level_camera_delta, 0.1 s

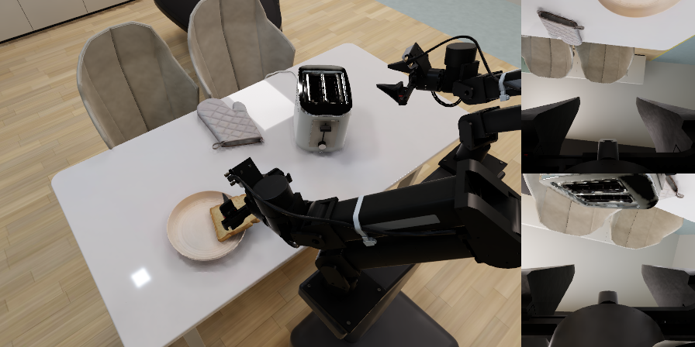R 343 589 825, -78 29 55, -51 20 -83, 78. L -49 620 468, -53 39 75, -79 10 -61, 74. Camera 911, -1 77 63, 100 1 0

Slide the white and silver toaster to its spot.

R487504513509483487499 L478513502494507493494
